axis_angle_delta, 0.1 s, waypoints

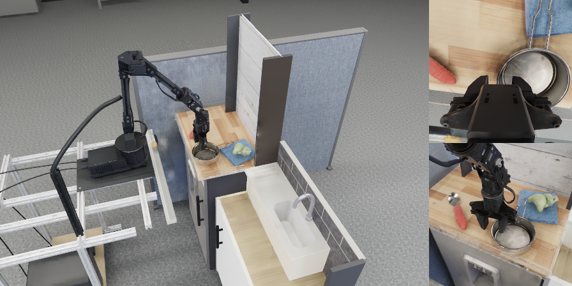R 240 -9 35, 2 -1 -100, 15 -99 1, 36. Camera -13 -979 878, 23 73 -65, 95 -31 -1

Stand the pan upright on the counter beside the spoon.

position: 0.0 0.1 -0.6; rotation: 0.23 0.47 0.85 1.7; gripper: 3.6
